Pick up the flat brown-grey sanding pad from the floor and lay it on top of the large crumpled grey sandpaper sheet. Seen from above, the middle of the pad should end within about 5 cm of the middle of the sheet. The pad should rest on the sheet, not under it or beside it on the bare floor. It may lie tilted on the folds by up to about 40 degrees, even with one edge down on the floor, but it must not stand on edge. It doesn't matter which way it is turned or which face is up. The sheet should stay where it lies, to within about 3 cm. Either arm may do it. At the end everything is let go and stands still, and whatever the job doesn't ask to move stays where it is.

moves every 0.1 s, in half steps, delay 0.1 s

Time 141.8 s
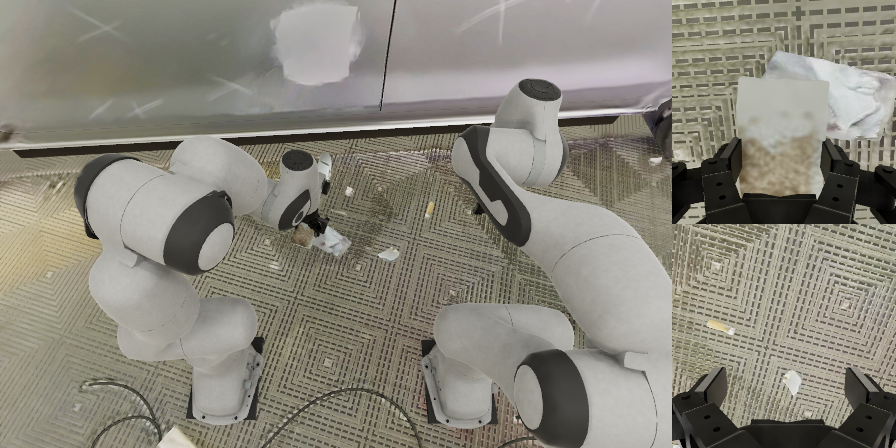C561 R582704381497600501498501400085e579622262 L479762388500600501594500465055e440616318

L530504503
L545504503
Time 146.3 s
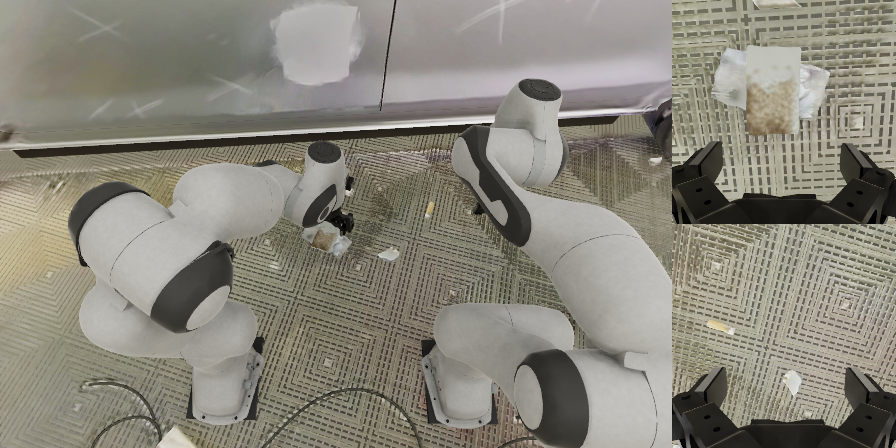C561 R582704381497600501498501400085e579622262 L494747382500600500594500465085e443614302

hold
hold
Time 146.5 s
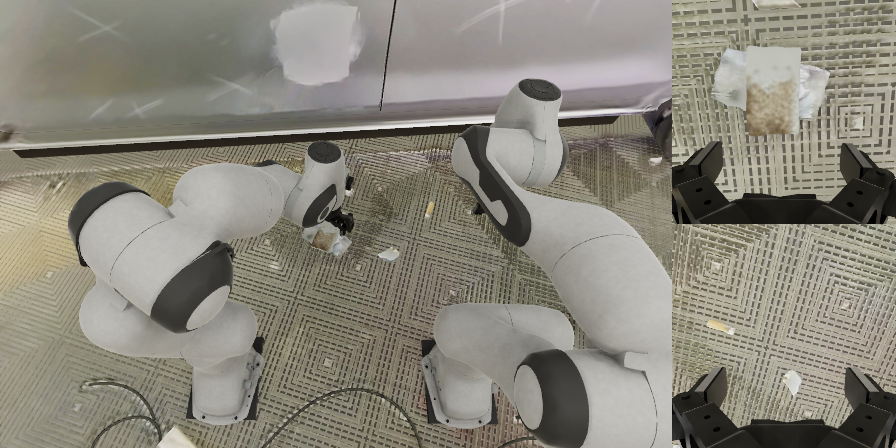C561 R582704381497600501498501400085e579622262 L494747382500600500594500465085e443614302

hold
hold
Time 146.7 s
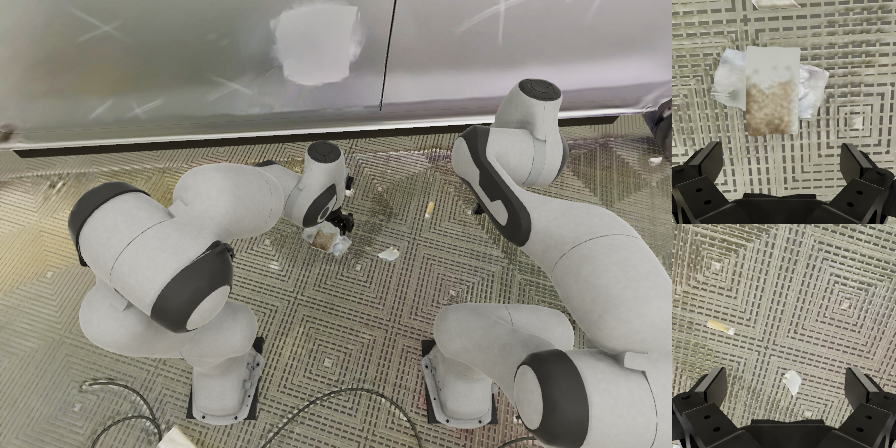C561 R582704381497600501498501400085e579622262 L494747382500600500594500465085e443614302

hold
hold
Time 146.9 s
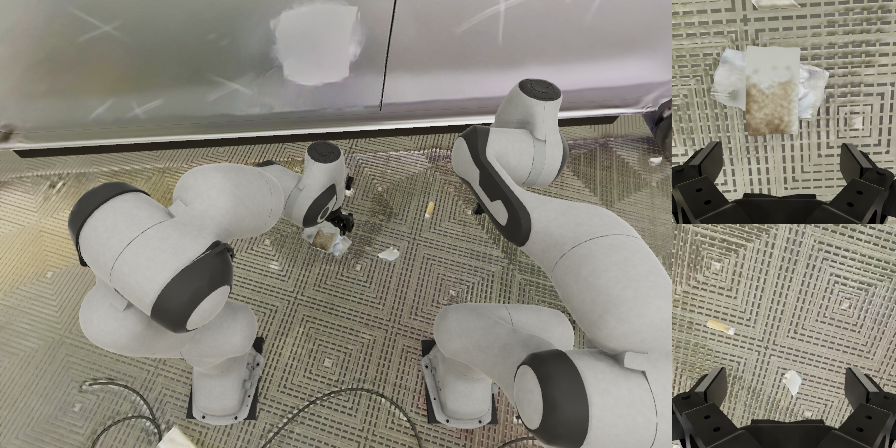C561 R582704381497600501498501400085e579622262 L494747382500600500594500465085e443614302

hold
hold
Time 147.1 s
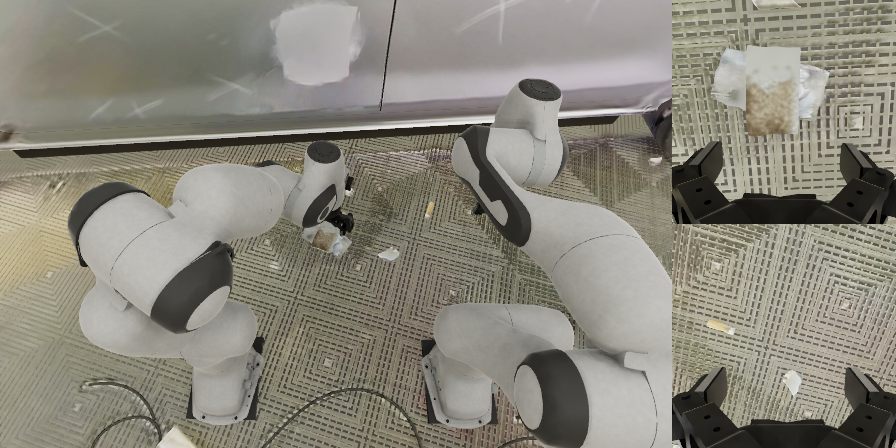C561 R582704381497600501498501400085e579622262 L494747382500600500594500465085e443614302

hold
hold
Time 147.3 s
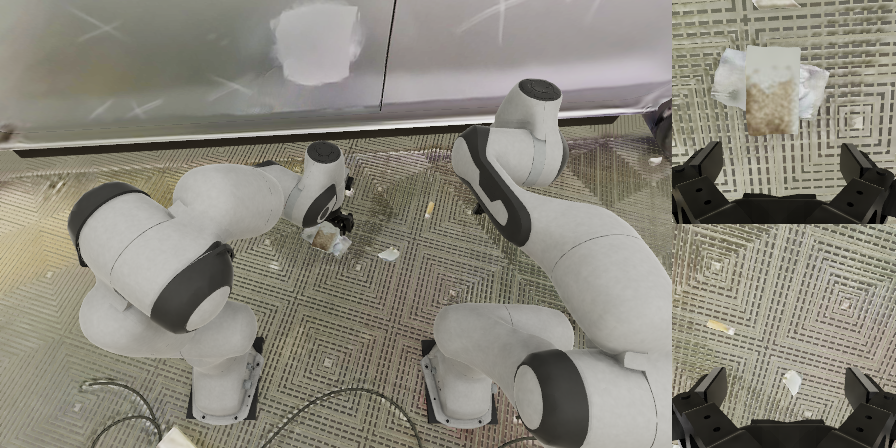C561 R582704381497600501498501400085e579622262 L494747382500600500594500465085e443614302

hold
hold
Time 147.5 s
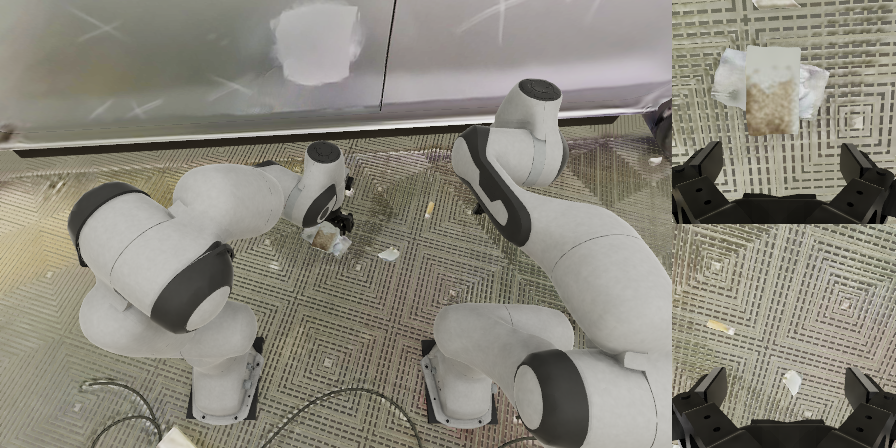C561 R582704381497600501498501400085e579622262 L494747382500600500594500465085e443614302

done
